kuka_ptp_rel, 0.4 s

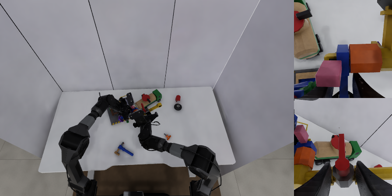R joints 62 103 -70 -80 52 77, 356 -4 245, 90 5 -42, 26 -85 46, 30. L joints -20 106 -85 -29 54 69, 393 83 181, 19 -49 -85, -96 -29 -4, 24. Camera -105 -28 1071, 56 1 -83, 2 -100 -1

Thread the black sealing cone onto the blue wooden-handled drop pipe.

R: PTP_REL {A1 0.03, A2 0.06, A3 0.24, A4 -0.31, A5 -0.02, A6 0.45}
R: GRIP(31.4)
L: PTP_REL {A1 -0.01, A2 -0.31, A3 -0.02, A4 -0.03, A5 -0.15, A6 0.30}
L: GRIP(25.0)
